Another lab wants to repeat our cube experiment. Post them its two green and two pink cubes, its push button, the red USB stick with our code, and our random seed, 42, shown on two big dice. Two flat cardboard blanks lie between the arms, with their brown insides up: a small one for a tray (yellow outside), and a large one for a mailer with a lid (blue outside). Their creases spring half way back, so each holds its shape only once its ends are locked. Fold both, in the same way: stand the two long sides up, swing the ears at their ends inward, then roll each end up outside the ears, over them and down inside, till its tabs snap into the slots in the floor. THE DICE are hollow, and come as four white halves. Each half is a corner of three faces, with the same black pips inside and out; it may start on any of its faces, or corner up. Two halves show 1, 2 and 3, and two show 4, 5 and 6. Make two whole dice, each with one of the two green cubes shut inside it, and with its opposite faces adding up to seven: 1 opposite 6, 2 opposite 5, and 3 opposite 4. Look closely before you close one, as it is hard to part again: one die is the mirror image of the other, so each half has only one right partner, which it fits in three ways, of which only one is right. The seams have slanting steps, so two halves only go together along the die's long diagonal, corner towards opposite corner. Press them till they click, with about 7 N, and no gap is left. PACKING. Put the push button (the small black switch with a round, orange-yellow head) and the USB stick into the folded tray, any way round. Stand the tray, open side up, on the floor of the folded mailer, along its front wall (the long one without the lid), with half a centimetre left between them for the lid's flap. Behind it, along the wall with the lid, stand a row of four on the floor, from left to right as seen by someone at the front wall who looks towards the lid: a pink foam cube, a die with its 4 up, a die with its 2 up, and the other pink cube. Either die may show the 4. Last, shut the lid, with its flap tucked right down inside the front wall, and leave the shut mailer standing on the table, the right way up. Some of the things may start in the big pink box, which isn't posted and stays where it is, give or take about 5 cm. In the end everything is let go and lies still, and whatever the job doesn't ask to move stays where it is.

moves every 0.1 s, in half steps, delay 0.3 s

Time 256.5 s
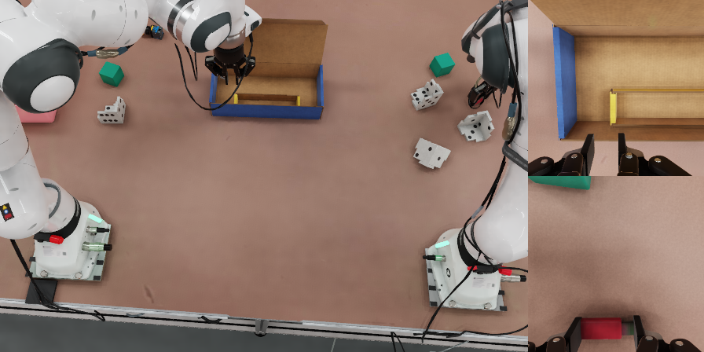C567 R676793439500600500588500547052e624648370 L482760431500600500600500497026e409635357

L504498504
hold
hold
hold
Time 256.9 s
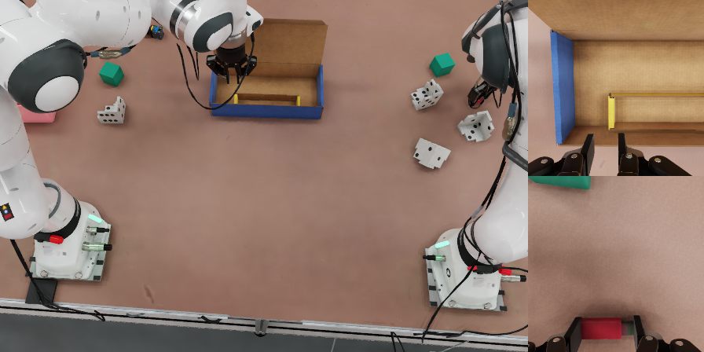C567 R676793439500600500588500547052e624648370 L483760433500600500600500497026e410636358

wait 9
R492468492 L450474500500508500508
R484434482500502500490 L400448501498518502508
R438410455500508500490 L350440501496526502514
R387400427502514502490 L316436496494530500507
R335414415504516506490 L302446488494532498513
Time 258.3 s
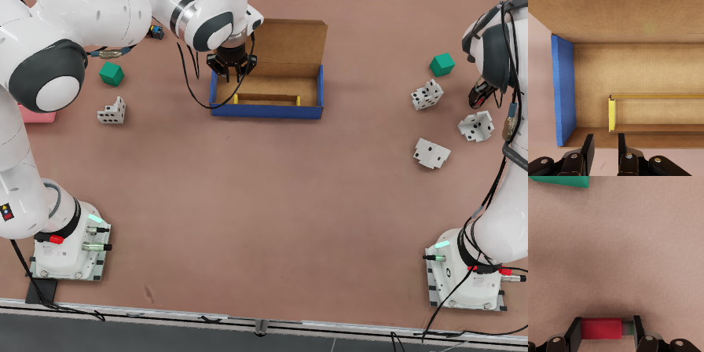C567 R677792438501600499588500547052e623647368 L482760434499600501600501496029e409635358

R301434414504516508490 L300458482494532498508
R291452426506516508490 L306470476494534496515
R293464440506516508490 L312478476494534496508
R298470454508516508490 L314484478494534496514
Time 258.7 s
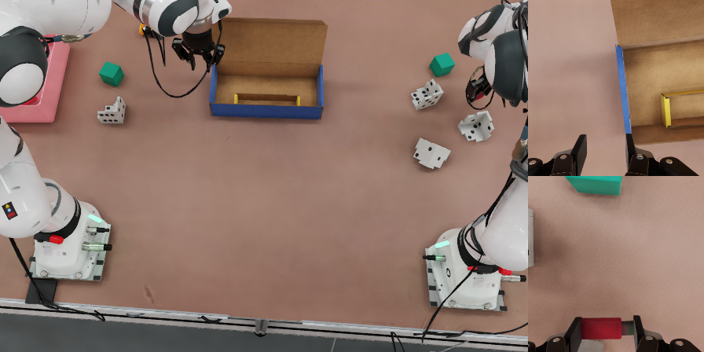C567 R665779432504600497591498541052e621637355 L457753438496600500598504483043e396629355

R300474464508516510490e571470437 L316486480496534496507
R300476476508518510490 L320490482496534496514
R300478482506518510490 L322490481496534496508
R302478490506518508490 L326494481496534496514
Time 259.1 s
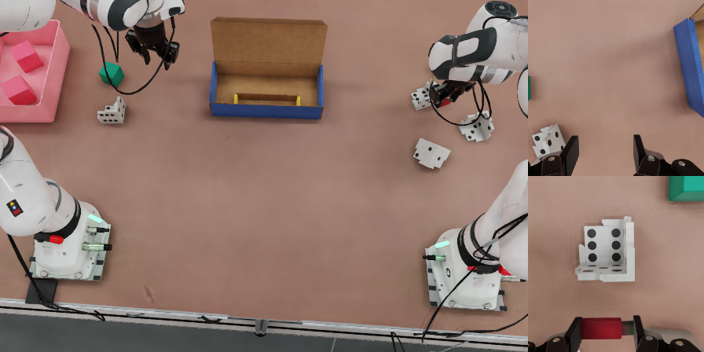C567 R635773423505600497594497534052e624629338 L427750439494600498595505469058e381625349

R304480494504516506490 L328496483496534496508
R302480502504518504490 L330500485496534494512
R302484508502518502490 L332502485496534494507
R306490518502518498490e378534499 L332506487496534494507e464502468
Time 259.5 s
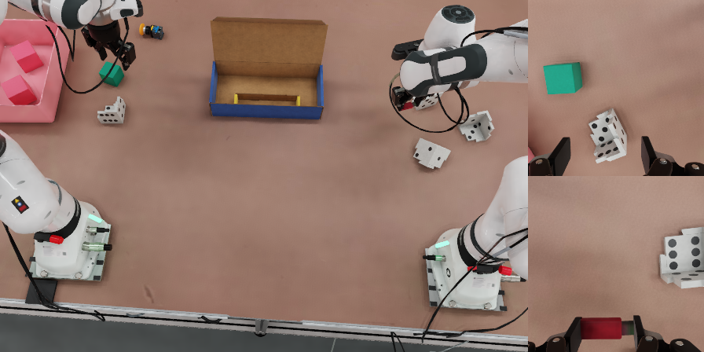C567 R606771419501600499597499525052e626627334 L398750440491600496589506455072e370624344

R308500524502518494490e360544501 L334510491496534494500e476502478
R306508530502520492490 L336516495496534496500
R308514534502520492490 L334524501498534498500
R306518544502520494490 L336536507498534498500
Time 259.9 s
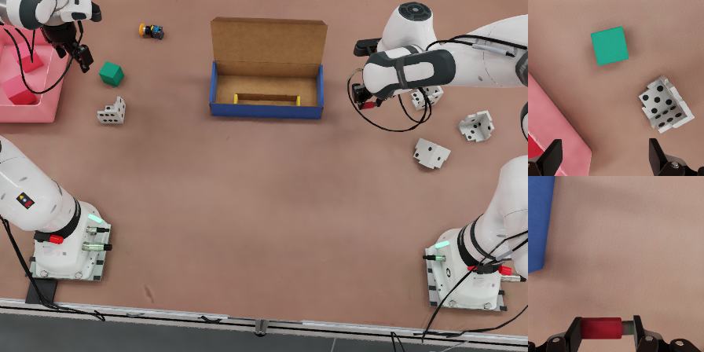C567 R577766417497600499598503517052e617629332 L370752439491599494581504442082e363625341

R304520550502520494490 L336546513498532500500
R316524558502518496490 L348556517496530504500
R329526565500516496490 L362564521496528504500
R359528575500514498490 L390572523494524504500
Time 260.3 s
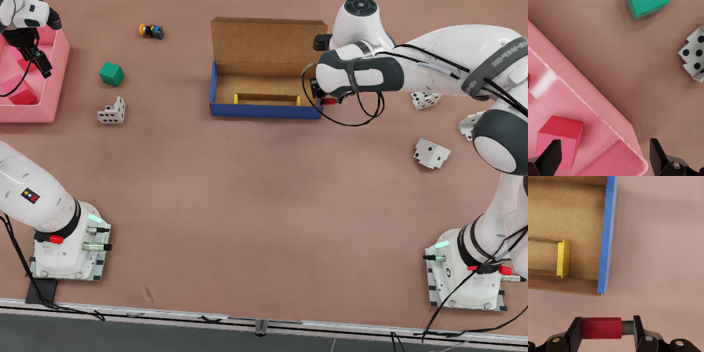C567 R549764419499600499600501508052e601635332 L345755438492599493572501430083e361625341

R383530583500512500490 L410580523494522506500
R419530565498508500490 L440562521496516508500
R444530540 L464542516496510506500
R460528516 L484520516498506502500
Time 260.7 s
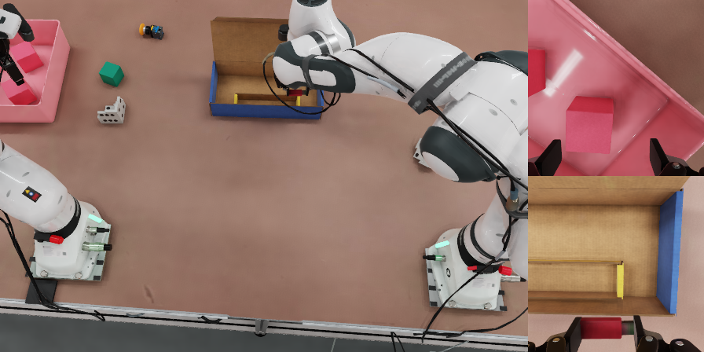C567 R527763427501600501600499500052e587645335 L326763438492599493562500422083e366626352

R466524502 L496506516
R468520494 L498500514504504496500
R474518494 L498500510504502496500
R484516500 L498500508
